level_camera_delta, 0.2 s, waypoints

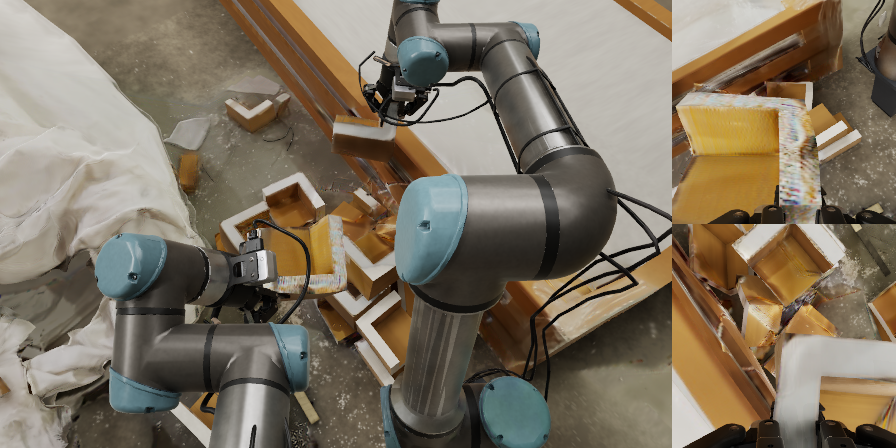R 115 820 754, -7 100 -3, -100 -7 5, 23. L -92 758 333, 45 85 28, 12 26 -96, 21. Camera 1257, 0 86 51, 100 0 0

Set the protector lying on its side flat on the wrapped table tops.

R550441504519490503477 L500500500500500500479
